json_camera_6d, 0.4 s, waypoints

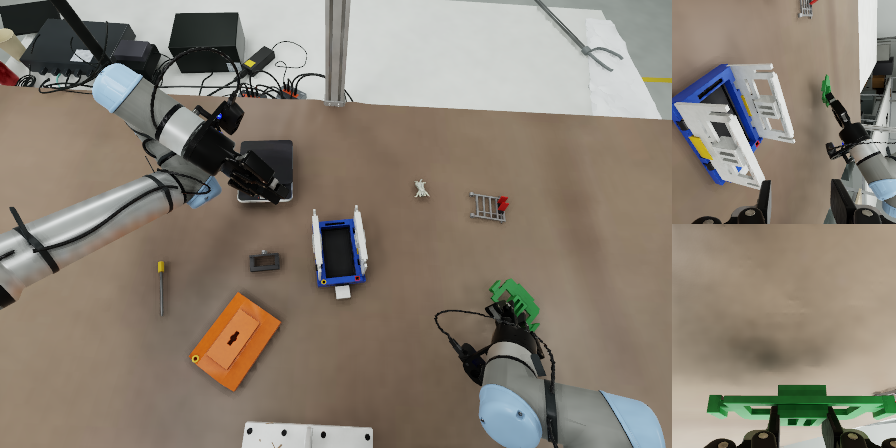R 403 197 655, 52 -28 81, -63 -76 14, 32. L -113 -57 570, 78 52 35, 49 -16 -86, 44. Camera 725, 3 -40 -92
{"right": {"position": [0.403, 0.197, 0.655], "rotation": [-0.576, 0.587, 0.569, -0.632, -0.761, 0.145], "gripper": 0.032}, "left": {"position": [-0.113, -0.057, 0.570], "rotation": [0.388, -0.841, 0.377, 0.491, -0.158, -0.857], "gripper": 0.044}}

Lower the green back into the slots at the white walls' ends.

{"right": {"position": [0.292, 0.118, 0.640], "rotation": [-0.880, 0.052, 0.471, -0.151, -0.973, -0.175], "gripper": 0.000}, "left": {"position": [-0.113, -0.057, 0.570], "rotation": [0.388, -0.841, 0.378, 0.491, -0.158, -0.857], "gripper": 0.044}}
